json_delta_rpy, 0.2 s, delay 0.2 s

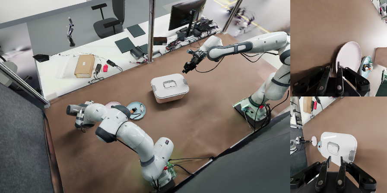R 487 -64 283, 5 55 -84, -7 -83 -55, 36. L 594 718 21, 0 -56 -83, 0 -83 56, 16. Camera -68 648 1243, 45 -25 -86, -49 -87 0

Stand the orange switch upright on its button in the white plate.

{"right": {"grip": 0.43}, "left": {"position": {"x": -0.1, "y": 10.4, "z": 17.5}, "rotation": {"roll": 0.0, "pitch": -0.2, "yaw": -0.3}, "grip": 0.19}}
